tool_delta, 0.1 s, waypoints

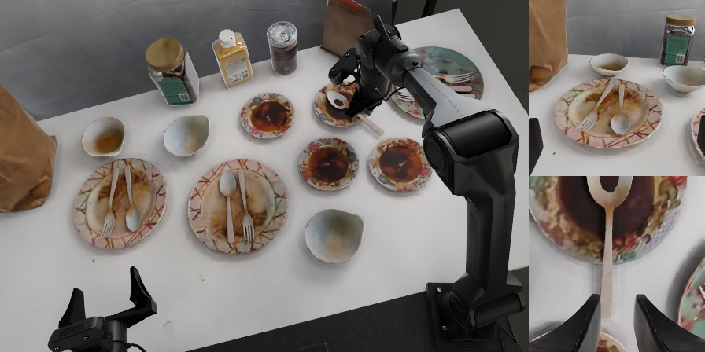R 150 755 522, 8 99 11, 70 -14 70, 23. L -363 660 121, -29 19 94, 95 -4 31, 100. Camera 838, -11 90 43, 99 12 0

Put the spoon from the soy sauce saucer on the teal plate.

R500500503501500499507
